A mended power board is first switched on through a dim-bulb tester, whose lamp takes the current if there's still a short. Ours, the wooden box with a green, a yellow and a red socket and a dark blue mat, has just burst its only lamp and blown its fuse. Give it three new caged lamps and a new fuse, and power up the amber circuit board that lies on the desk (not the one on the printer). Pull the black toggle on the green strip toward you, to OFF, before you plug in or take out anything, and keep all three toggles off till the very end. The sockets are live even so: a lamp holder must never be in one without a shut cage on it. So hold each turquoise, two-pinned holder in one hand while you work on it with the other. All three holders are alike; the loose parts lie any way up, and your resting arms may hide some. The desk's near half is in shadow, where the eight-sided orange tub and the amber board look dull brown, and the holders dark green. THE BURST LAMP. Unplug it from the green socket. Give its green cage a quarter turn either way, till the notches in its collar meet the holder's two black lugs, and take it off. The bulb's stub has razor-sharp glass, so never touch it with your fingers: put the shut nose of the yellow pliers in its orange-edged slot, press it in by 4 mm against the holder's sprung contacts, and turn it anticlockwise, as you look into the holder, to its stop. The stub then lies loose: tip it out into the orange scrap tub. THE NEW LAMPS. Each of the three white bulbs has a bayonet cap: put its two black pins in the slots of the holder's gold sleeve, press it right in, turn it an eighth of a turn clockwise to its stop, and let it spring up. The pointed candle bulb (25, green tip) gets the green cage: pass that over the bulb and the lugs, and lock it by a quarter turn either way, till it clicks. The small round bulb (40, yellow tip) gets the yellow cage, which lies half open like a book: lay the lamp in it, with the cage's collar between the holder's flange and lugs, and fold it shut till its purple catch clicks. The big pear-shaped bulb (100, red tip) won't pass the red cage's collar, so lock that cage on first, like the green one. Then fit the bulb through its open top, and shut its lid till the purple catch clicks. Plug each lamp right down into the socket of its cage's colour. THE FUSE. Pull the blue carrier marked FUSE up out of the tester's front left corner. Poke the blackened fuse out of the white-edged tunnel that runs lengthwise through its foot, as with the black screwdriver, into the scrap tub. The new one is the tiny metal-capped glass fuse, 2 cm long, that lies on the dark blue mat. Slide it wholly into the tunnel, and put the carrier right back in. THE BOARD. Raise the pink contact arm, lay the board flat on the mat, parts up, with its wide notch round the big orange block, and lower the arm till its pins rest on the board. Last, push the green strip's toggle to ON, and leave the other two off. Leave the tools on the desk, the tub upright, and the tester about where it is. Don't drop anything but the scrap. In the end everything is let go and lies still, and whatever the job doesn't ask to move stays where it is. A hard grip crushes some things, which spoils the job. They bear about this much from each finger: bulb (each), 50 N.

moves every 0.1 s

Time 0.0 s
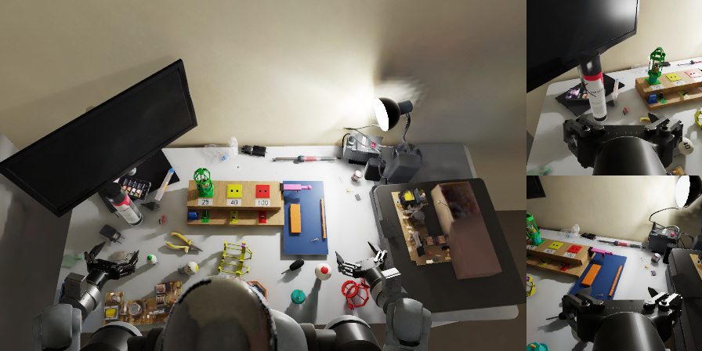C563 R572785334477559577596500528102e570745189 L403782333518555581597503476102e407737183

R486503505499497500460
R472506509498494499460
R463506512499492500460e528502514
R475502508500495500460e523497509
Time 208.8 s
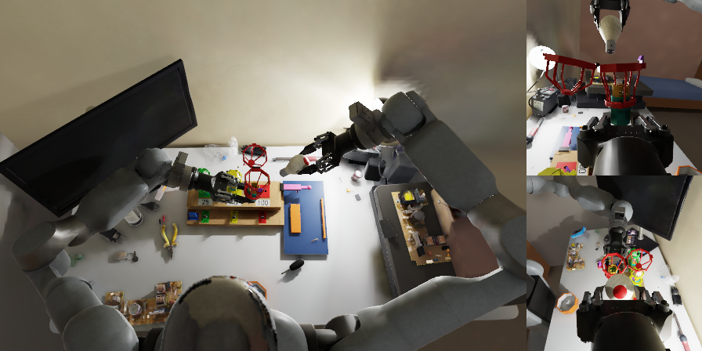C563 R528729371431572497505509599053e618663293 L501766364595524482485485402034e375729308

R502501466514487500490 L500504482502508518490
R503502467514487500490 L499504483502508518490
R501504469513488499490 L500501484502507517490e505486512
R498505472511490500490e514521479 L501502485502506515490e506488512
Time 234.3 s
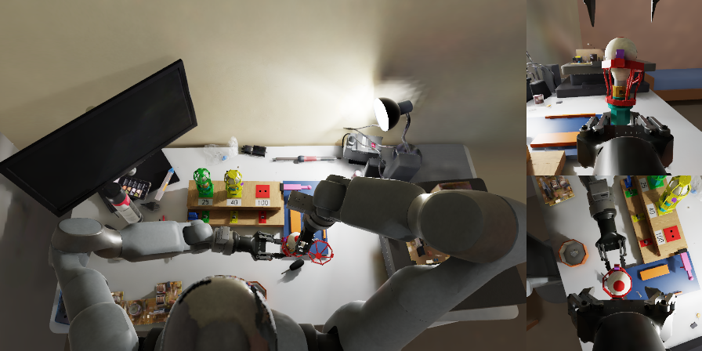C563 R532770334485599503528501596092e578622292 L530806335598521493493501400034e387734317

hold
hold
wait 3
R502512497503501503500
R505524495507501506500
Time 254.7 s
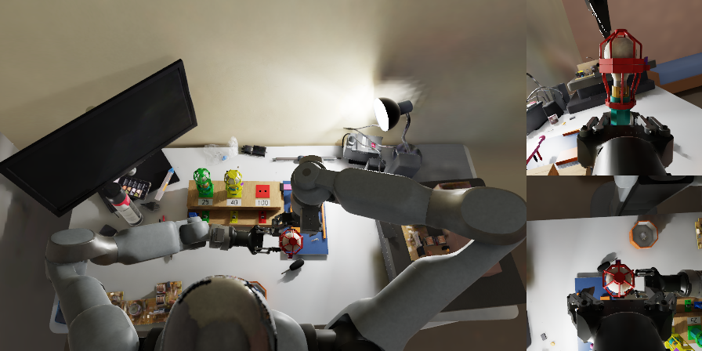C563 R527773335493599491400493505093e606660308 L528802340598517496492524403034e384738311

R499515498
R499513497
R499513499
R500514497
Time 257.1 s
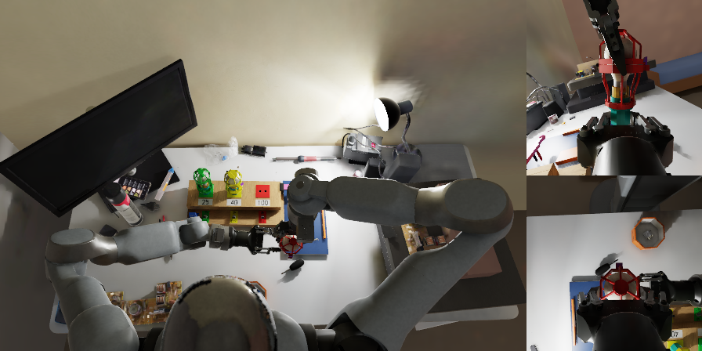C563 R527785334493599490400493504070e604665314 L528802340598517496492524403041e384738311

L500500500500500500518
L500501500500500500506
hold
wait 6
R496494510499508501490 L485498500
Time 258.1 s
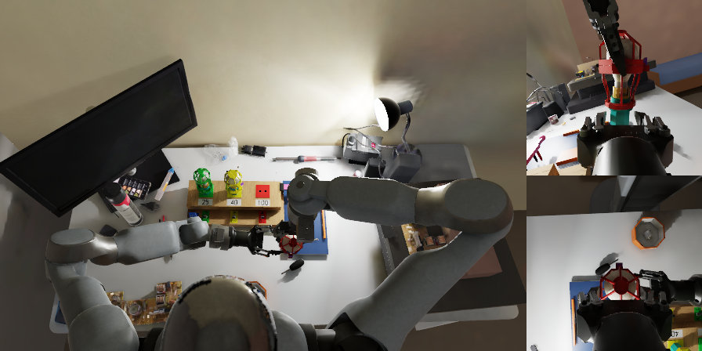C563 R526785334492599490400493506070e604665314 L528801340599516496492525403053e383738310

R492489520497516502490 L470495501
R494491521499512501490 L474496503
R495491522500512501490 L477494501e484497484
R492488522498516502490 L472492498e481498480
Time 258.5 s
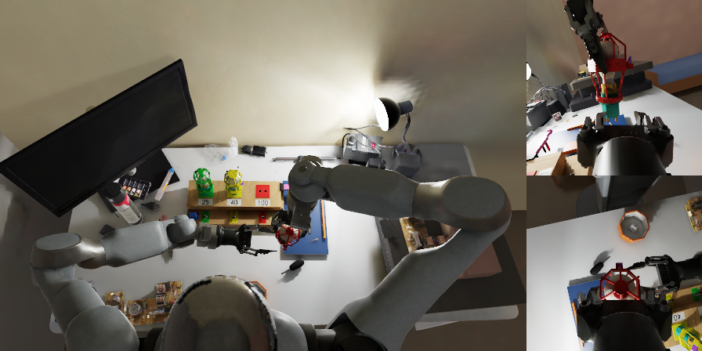C563 R524781340488599488404492525070e603665315 L517800340598517495491524403053e378736306

R494490521499511502490 L476495501
R494490521499512502490 L492497501
R491488522497517502490 L501496498
R490487530497519502490 L501498499
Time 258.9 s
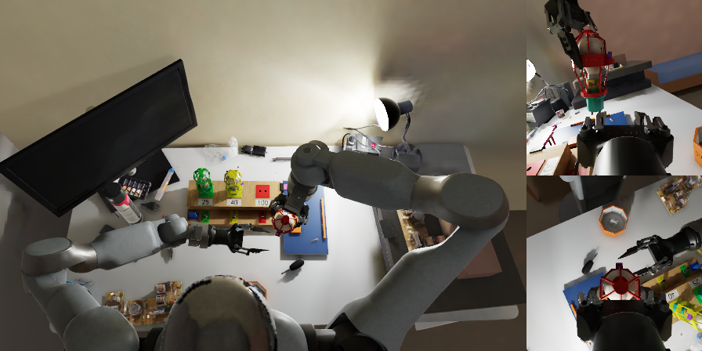C563 R521777349483598487411490545070e602664316 L513800341598517496492525403053e374735303

R490488530497519502490 L501498500
R490490530497520503490 Le499506494
R490491529497520503490 Le499507493
R491494529497520502490
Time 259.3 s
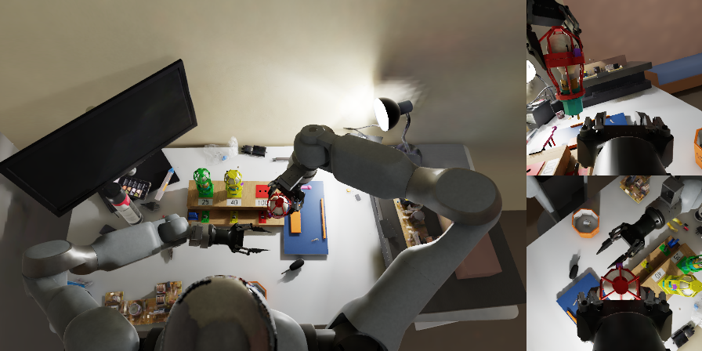C563 R517773360476596488428490569070e600665318 L513799341599516496492524403053e374736302

R490495528497519502490
R490497528497519503490
R490498529497519503490
R490500529496520503490
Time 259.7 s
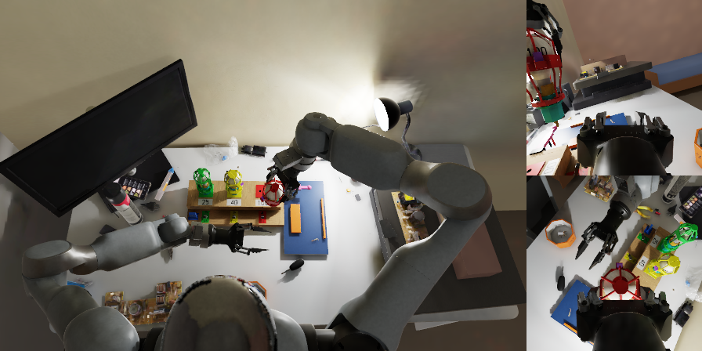C563 R513772370469595491450492586070e597667321 L513799341599516496492525403053e374737302

R489501529496520503490 Le499506493
R490503529497519503490 Le499507493
R490504528497519503490
R490504528497520503490
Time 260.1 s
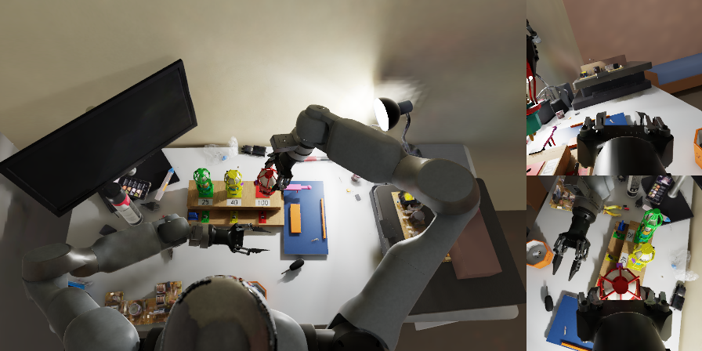C563 R509773380464593495473495596070e595670324 L513799341599516496492524403053e374738300

R490504528497520502490
R492509523497516502490
R493514518498512502490
R496514513498509501490
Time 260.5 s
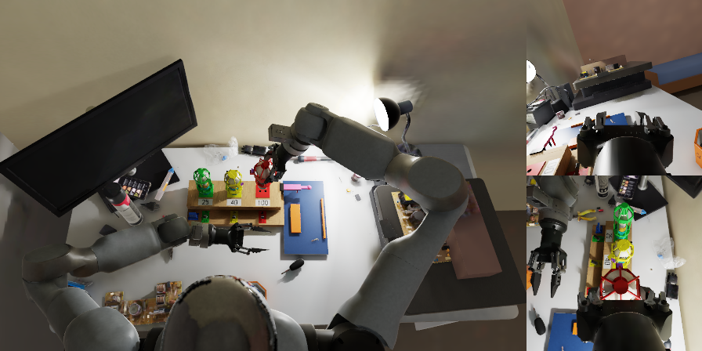C563 R506777389461592500496498600070e592675327 L513799341599516496492525403053e374738300

R497512506499504501490 Le500506494
R498510503 Le500506494
R500510501
R500508501
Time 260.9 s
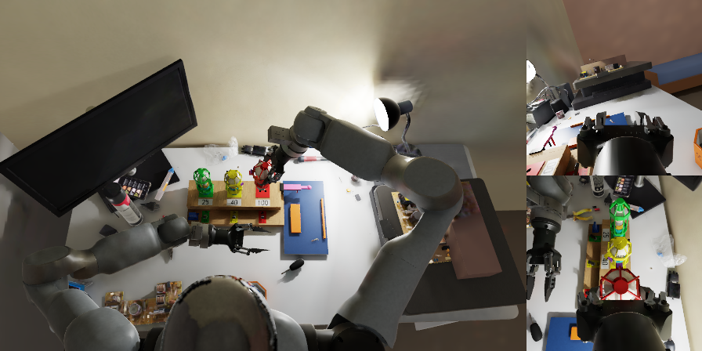C563 R506782390460592500499499600070e591678329 L513799341599516496492524403053e374739299

R500507501
R500507501e495497502
R501507501e495496502
R502506501
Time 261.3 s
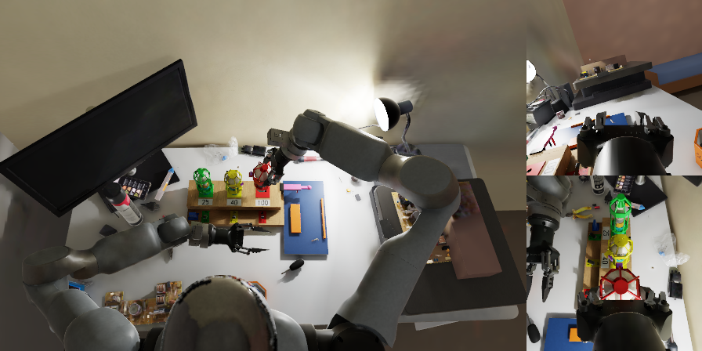C563 R506785390460592500499499600070e590678330 L513799341599516496492525403053e374740298

R501504502 Le500505494
R500502501 Le500505495
hold
hold
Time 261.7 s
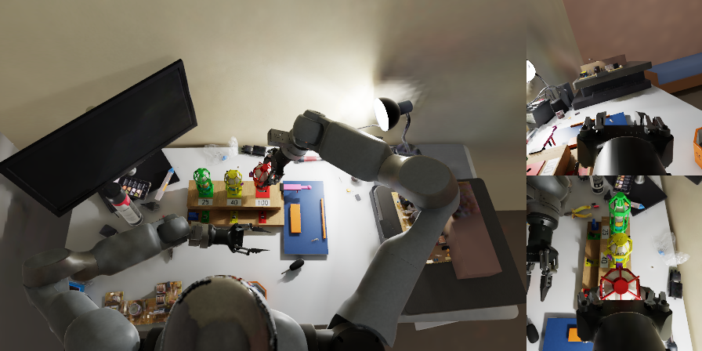C563 R506786390460592500499499600070e590678330 L513799341599517496492524403053e374741297

hold
R501504501499502499490
R502507502498504498490
R502506502498503498490
R501504501
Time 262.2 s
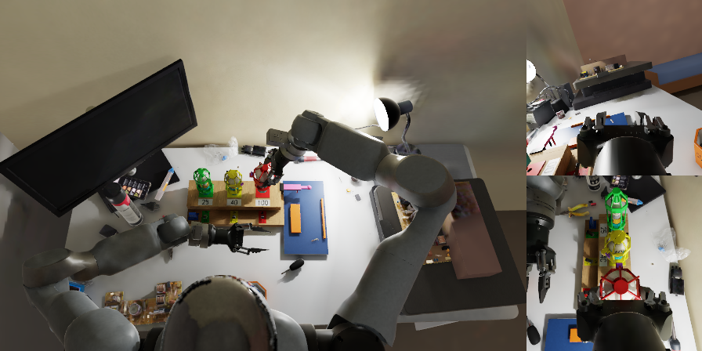C563 R506788391462592500503501600070e589679331 L513799341599517496492525403053e374741297

R501504501499502499490
R501504500
R501504500e495495502
R501503500e495494501
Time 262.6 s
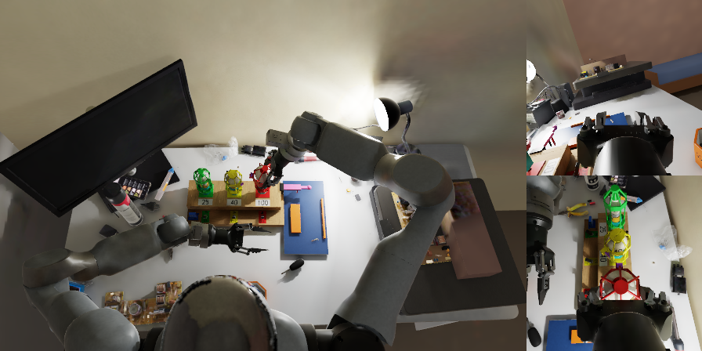C563 R506789391462593500504502600070e588679331 L513799341599517496492525403053e374741297

R502502501
R501502501
R500502501
R501502501
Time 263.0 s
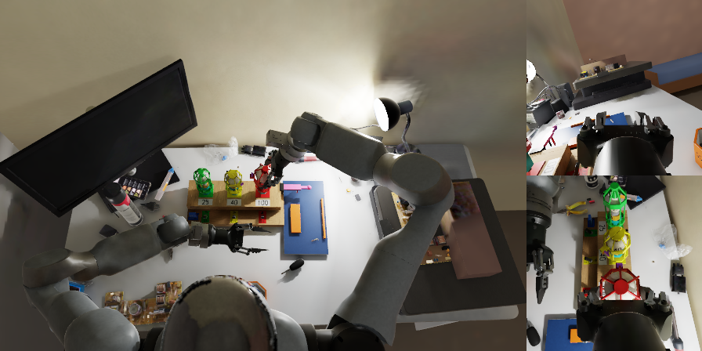C563 R506790391463593500504502600070e587678331 L513799341599517496492525403053e374741297

R502502501
R502501501
Re498496500
Re497496500
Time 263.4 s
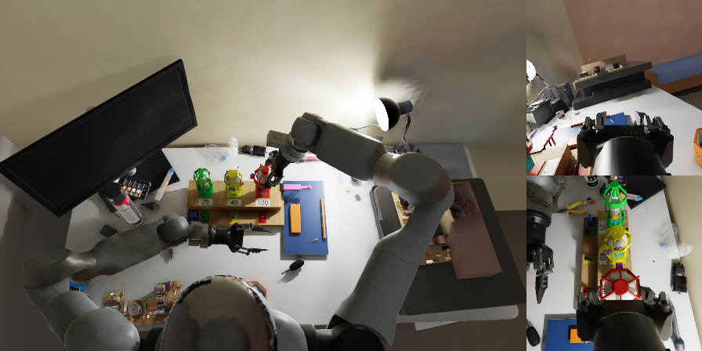C563 R507791391462593500504502600070e587678332 L513799341599517496492525403053e374741297

hold
hold
hold
R500503500
R501505500
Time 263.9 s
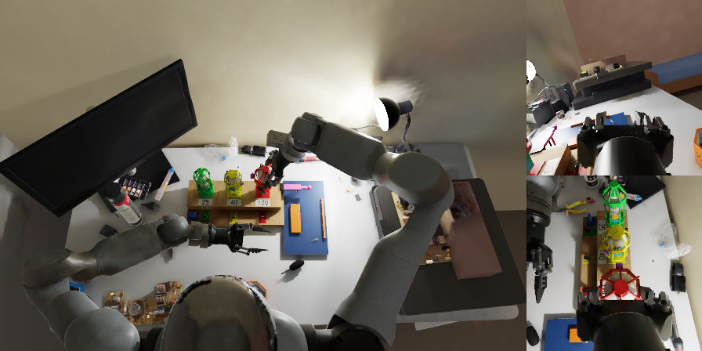C563 R507791391462593500504502600070e587678332 L513799341599517496492525403053e374741297

R501507500
R501508500
R501508500
R502507500
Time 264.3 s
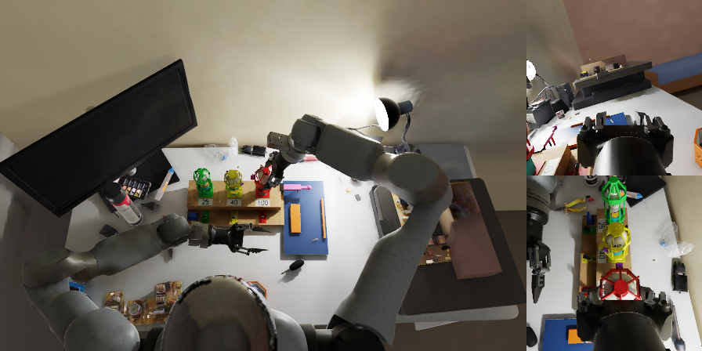C563 R507793391462593500504502600070e586679332 L513799341599517496492525403053e374741297

R501505500
R502504499
R502504499
R502504499
R502504499
R502504499
R502503499
R502503499
R502505500
R502506500
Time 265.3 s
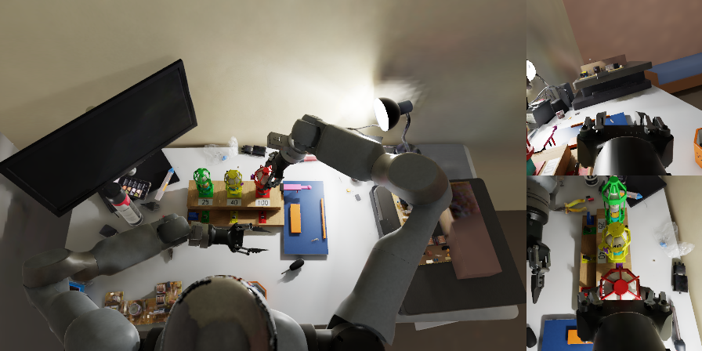C563 R507793391462592500504502600070e586679332 L513799341599517496492525403053e374741297

R502506499
R502506499
R502506499
R502506499
R502506499
R503506499
R503506499
R503506499
R501503500
R500500500
R501500500500500500519
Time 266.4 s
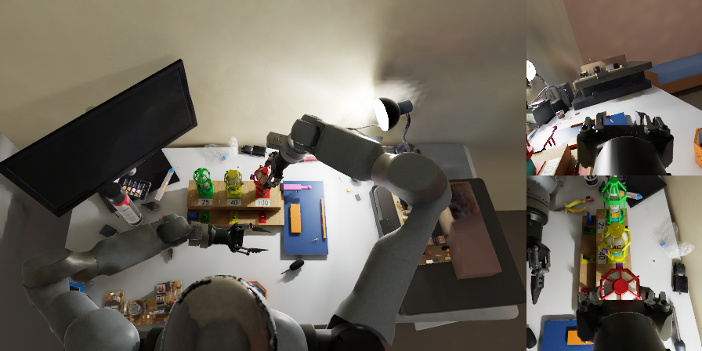C563 R507793391462592500504502600070e586679332 L513799341599517496492525403053e374741297

R501500500500500500519
R501500500500500500517
R501501500500500500507
hold
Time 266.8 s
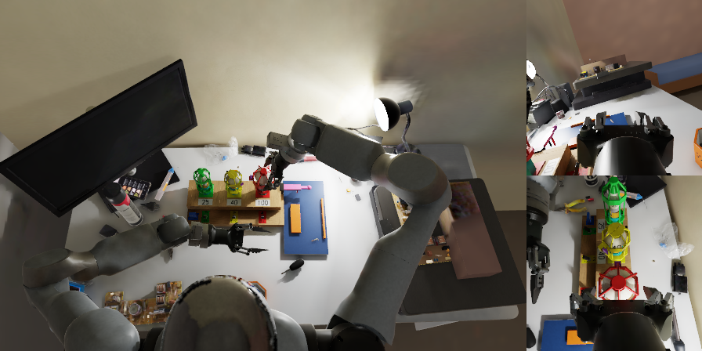C563 R507793391462592500504502600087e586679332 L513799341599517496492525403053e374741297

hold
hold
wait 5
R505487500 L486502505499499507471
R511473500 L472504511498497514471
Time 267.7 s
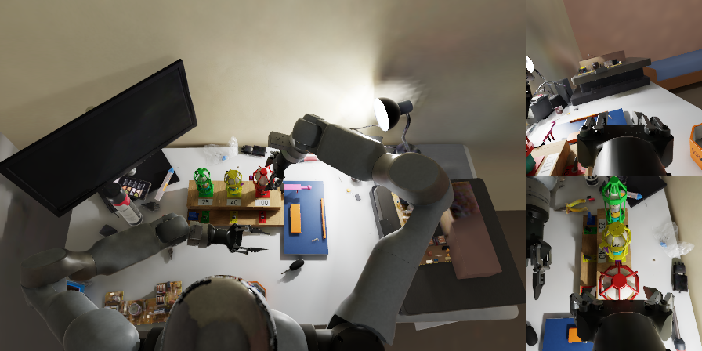C563 R508791391462592500504502600087e587678331 L510801342597524496491522403038e372739297

R509475501 L474500512499497511479
R509476501 L477499508499498511495
R511473497 L472502509498498515500
R509476501 L476499511499498511500
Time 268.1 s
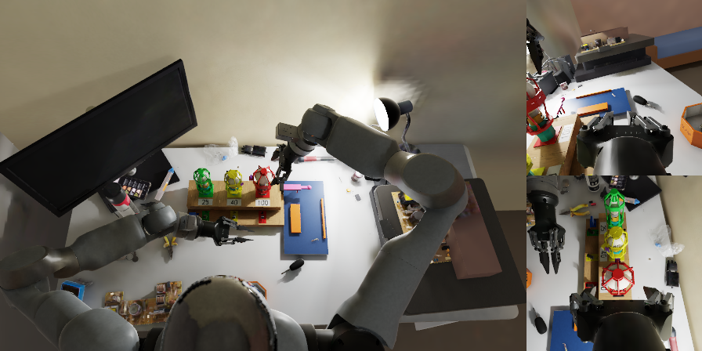C563 R513780392462592500504502600087e591672327 L499802347591541499491519402025e366730295

R514481497500499499460 L478499510499498510500e492491494
R520483489500498498460 L470504510498497514500e491489493
R517485494501499499460 L475500512499497511500
R514503488500497498460 L481499509499498509500
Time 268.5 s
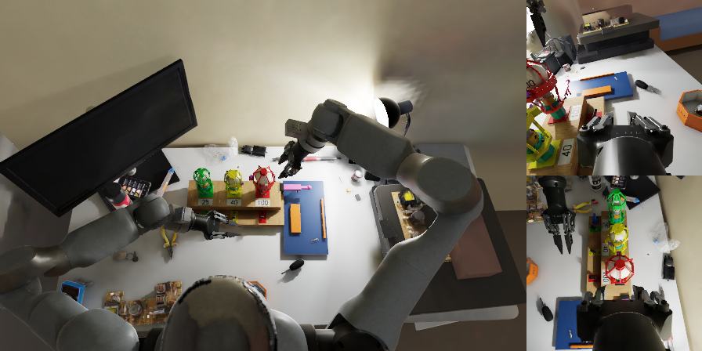C563 R519775389464593500502501600043e595668323 L490803350583555501491515402025e363726294

R517518481500495497464 L479501508499498510500
R521524477500495497476 L474501511499498512500
R513515484500497498489 L483501507499499508500
R512515484500496498500 L484501507499499507500
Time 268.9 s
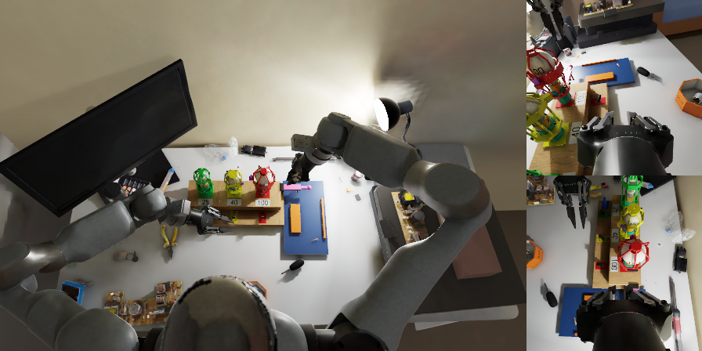C563 R526783383467594498497500600013e599669321 L482803353575566502491512401025e363722295

R516519482501495497500 L477504507498498510500
R521524478500495496500 L474502511499497512500
R512516484500497498500 L483500507500498508500e499499499
R512515485500497498500 L484501506499499508500e500500500
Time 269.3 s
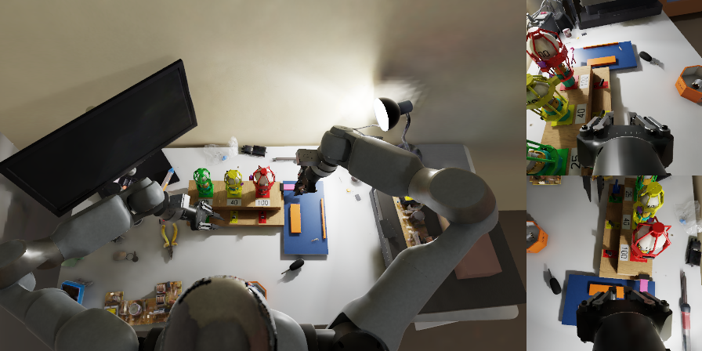C563 R532789377471596498492500600013e601670319 L475804357566575503492510401025e362721295

R516519482500495497500 L478502508498498510500
R520524478500495497500 L476501513499497511500
R512516484500497498500 L484501509500498507500
R513516483500497498500 L484502506499498508500
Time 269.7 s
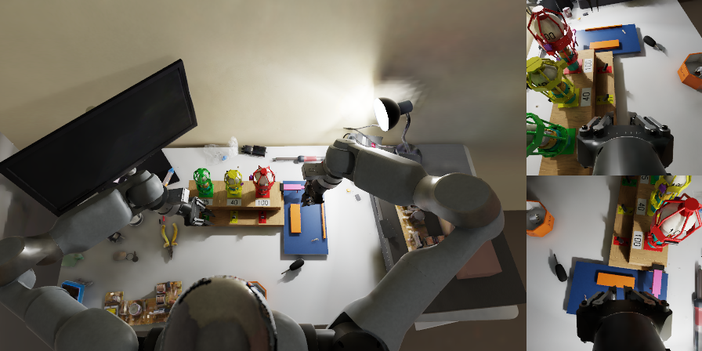C563 R539798370475597497486499599013e604672317 L466805360555584503494507400025e363719297

R516519483500495497500 L478503507498498511500
R521524477500495496500 L476501512499498512500
R512516485500497498500 L484502508499498507500
R511515483499497498500 L483502507499498507500
